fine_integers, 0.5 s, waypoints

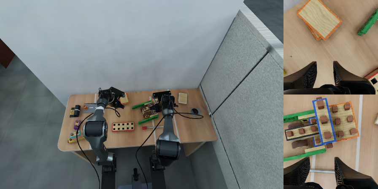R 290 -187 159, 30 2 -95, 10 -99 1, 42. L 366 117 97, 22 -15 -96, -52 -85 1, 29. Camera -173 -37 1026, 56 -3 -83, -4 -100 0
29045,-18708,15887,-30929,-1610,-4801,4190,36566,11692,9668,29208,-8166,3848,2902

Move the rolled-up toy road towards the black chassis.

22993,-20008,16769,-30950,3207,-6472,4238,36698,26402,10176,30150,8488,5114,2992
